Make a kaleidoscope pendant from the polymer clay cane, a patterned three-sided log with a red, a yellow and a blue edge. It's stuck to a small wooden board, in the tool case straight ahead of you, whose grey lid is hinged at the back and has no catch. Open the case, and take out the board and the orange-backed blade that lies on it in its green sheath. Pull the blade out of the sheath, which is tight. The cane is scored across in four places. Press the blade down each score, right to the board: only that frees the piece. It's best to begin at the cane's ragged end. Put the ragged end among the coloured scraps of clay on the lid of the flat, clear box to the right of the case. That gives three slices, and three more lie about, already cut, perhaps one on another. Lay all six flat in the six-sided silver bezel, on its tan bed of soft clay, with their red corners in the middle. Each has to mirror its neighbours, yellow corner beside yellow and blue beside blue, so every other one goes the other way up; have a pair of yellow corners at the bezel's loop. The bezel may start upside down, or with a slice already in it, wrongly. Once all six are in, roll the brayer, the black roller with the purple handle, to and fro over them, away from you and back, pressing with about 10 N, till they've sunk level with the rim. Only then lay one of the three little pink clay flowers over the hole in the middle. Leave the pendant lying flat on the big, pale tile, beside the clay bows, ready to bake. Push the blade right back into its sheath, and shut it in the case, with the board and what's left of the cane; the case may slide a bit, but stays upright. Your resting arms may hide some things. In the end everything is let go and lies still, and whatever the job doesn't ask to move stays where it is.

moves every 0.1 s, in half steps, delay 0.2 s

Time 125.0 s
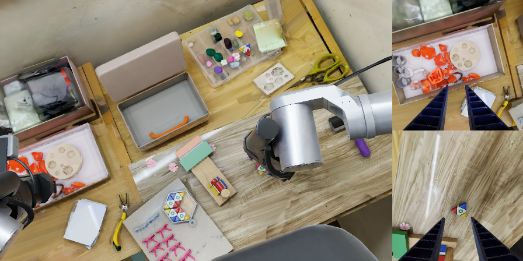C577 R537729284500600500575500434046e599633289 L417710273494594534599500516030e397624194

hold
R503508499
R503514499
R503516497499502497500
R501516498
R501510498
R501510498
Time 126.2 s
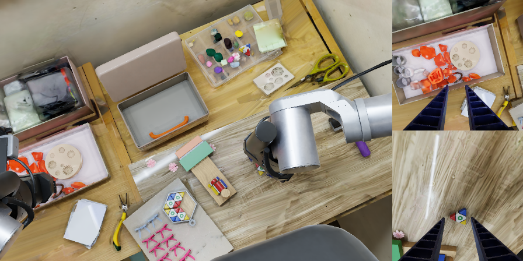C577 R537734284500600500575500434046e599636289 L417710273494594534599500516030e397624194

hold
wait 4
R500500500500500500476
R500500500500500500476
R500500500500500500487
R500500500500500500495
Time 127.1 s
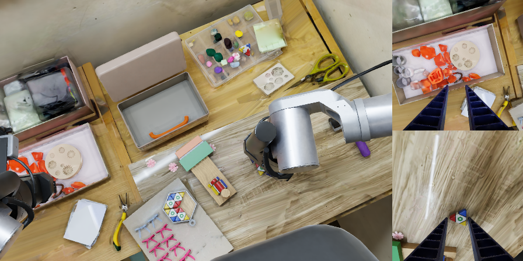C577 R537734284500600500575500433032e599636289 L417710273494594534599500516030e397624194

R500500500500500500495
hold
R500500500500500500506
hold
R500478500
R500456500
R488428498502498501500
R478412490502494501500
R443442474501486503500
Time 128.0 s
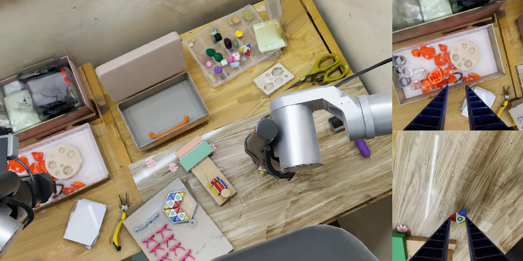C577 R537728283501600499575499434027e598634290 L417710273494594534599500516030e397624194

R419478459501482503500
R408494447500478500500
R413498453501478498500
R411500452502478501500
R411500452502480501500e400532495
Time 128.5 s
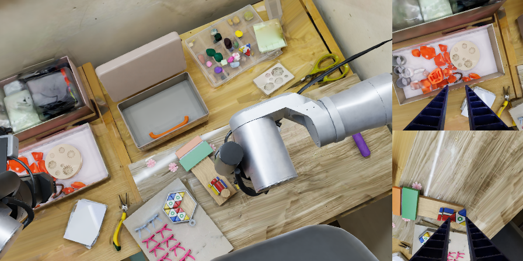C577 R519719273500600499584499445028e582634294 L417710273494594534599500516030e397624194

R413502453500480500500e401530487
R412502455500480500500
R440524471502488501500
R467544484500494500500
R491544495
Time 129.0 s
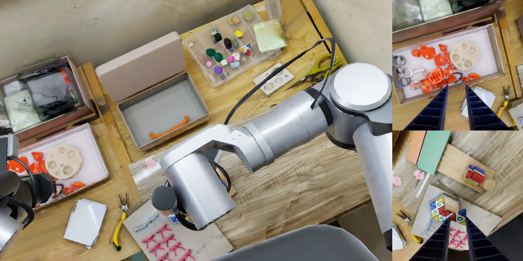C577 R496720260500600500592500462028e557640292 L417710273494594534599500516030e397624194

R496532499
R500516500
R501504498
R500502500
hold
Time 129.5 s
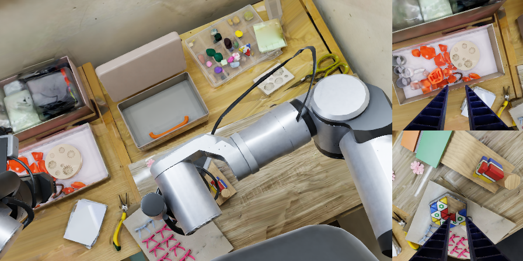C577 R494727259500600499593500464028e553644290 L417710273494594534599500516030e397624194

R501506503
R501508503
R501510503
R501510503
R502506501
hold
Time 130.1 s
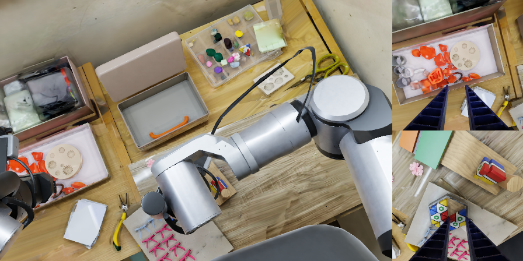C577 R494729259500600500593500463028e553645290 L417710273494594534599500516030e397624194

R499502497
hold
hold
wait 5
R501500498500500500514
R500500500500500500510
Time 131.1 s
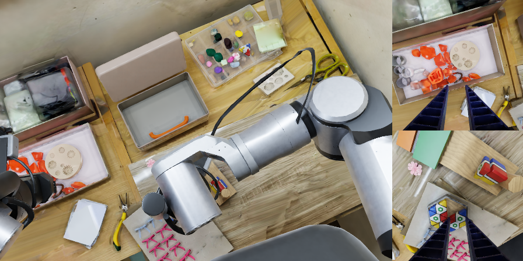C577 R494729259500600499593500463028e553645290 L417710273494594534599500516030e397624194

R500498500500500500505
hold
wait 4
R501478498
R501458498
R512448519502470501500
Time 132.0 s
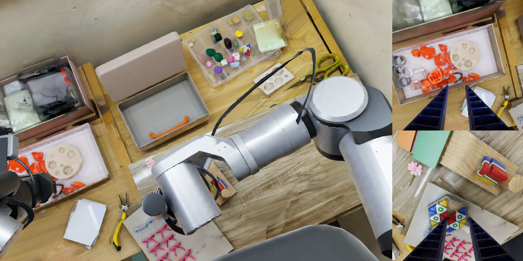C577 R494728259500600499593500463038e553644290 L417710273494594534599500516030e397624194

R525450536502442501500
R535472550502428501505
R541492552500418500505
R542500549500422500506
R539500547500428500500e538492507
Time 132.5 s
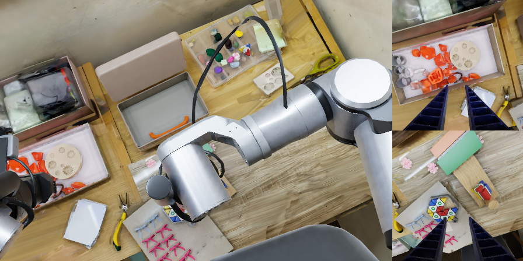C577 R500719266500600500600500510041e558636294 L417710273494594534599500516030e397624194

R532512536500442500500e528502504
R524524527500456500500
R516530516500478500500
R506530506
R501518503
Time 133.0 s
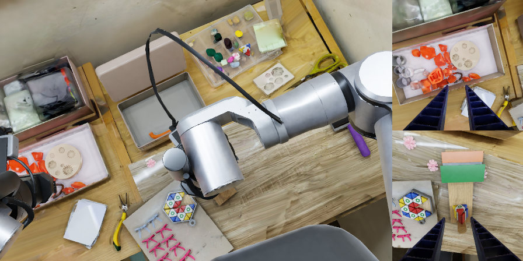C577 R508721275500600500579500561045e565634295 L417710273494594534599500516030e397624194

R500506500
hold
hold
R501512498
R503522499
R503518497
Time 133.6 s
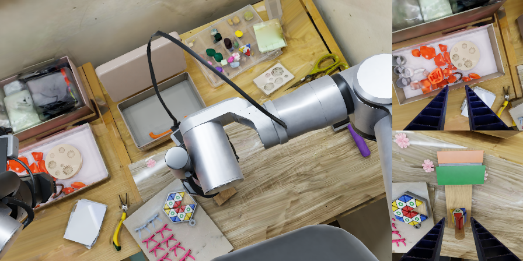C577 R508725275500600500579500562045e565636295 L417710273494594534599500516030e397624194

R503514499
R501516498
R501518498
R500516500
R502512501
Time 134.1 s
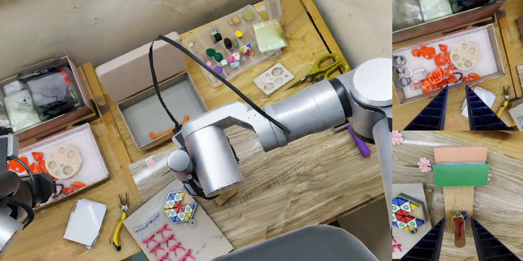C577 R509729275500600500579500562045e565638294 L417710273494594534599500516030e397624194

R502512501
R500514500
R500510500
R500504500
hold
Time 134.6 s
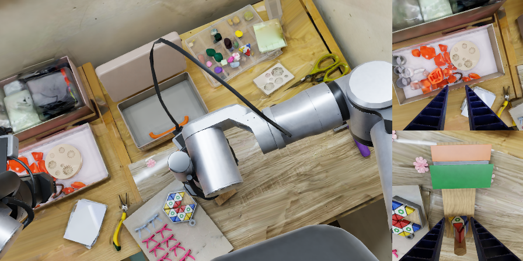C577 R509732275500600500579500561045e565640294 L417710273494594534599500516030e397624194

hold
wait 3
R500502500500500500482
R500502500500500500482
R501500498500500500490
hold
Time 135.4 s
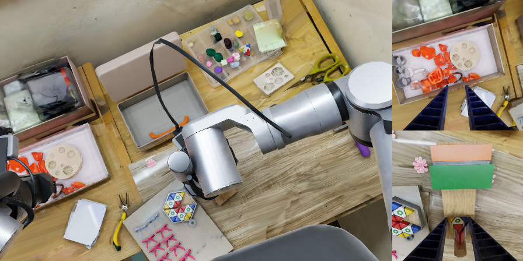C577 R509732275500600500579500562035e565640294 L417710273494594534599500516030e397624194

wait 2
R500500500500500500506
hold
R499484502
R497470503
R502448511507516498500
R512434515513530498500
R519456524520552498500
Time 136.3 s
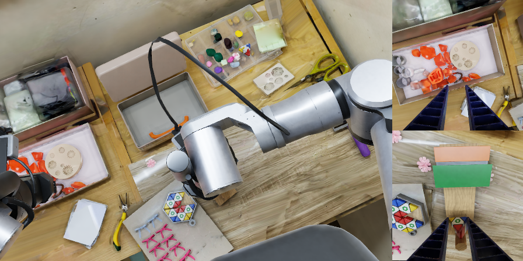C577 R509728275501600500580499559032e565639294 L417710273494594534599500516030e397624194

R526484530526570498500
R529500531527574497500
R529504531527574497500
R527504531527574497500
R528502529527576497500
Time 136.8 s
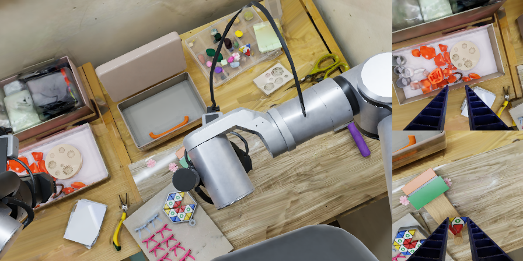C577 R514721283509598519600491503032e566636295 L417710273494594534599500516030e397624194

R527504531527576497500
R527508531525574496500
R524520527522564497500e473496497
R519532524520556496500e471492498
R512542519512530496500
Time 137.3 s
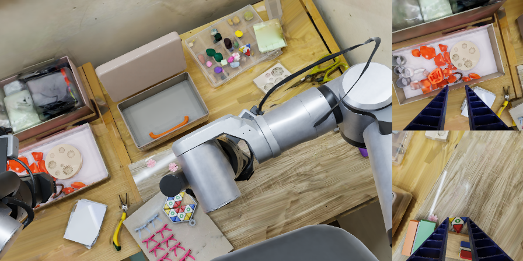C577 R522723290530591529576496435032e562641293 L417710273494594534599500516030e397624194

R506550508503508499500
R504540501
R503526499e487494500
R500512500e487486502
R500500506
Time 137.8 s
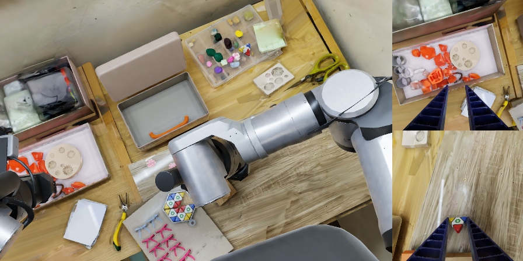C577 R524734292536589529562500422032e558643292 L417710273494594534599500516030e397624194

hold
hold
hold
R500498500500500500515
R500500500500500500515
R500500500500500500510
